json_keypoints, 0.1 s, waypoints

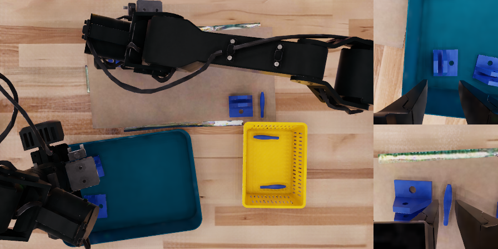R 111 79 31, 9 22 -97, 1 -98 -22, 14. L -96 194 100, 5 -15 -99, -97 -25 -1, 30. Camera 3 1 857, -3 0 -100, -1 -100 0
{"right": {"points": [100.1, 52.8, 147.1, 111.3, 95.4, 34.2, 111.5, 62.6, 26.8]}, "left": {"points": [-101.7, 212.8, 218.5, -120.1, 188.0, 99.9, -72.1, 200.5, 100.2]}}

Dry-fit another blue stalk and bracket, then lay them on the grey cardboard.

{"right": {"points": [80.3, 25.7, 202.1, 88.6, 64.6, 87.7, 94.5, 33.1, 82.1]}, "left": {"points": [-101.6, 212.1, 188.3, -120.4, 187.6, 69.7, -72.5, 199.9, 69.9]}}
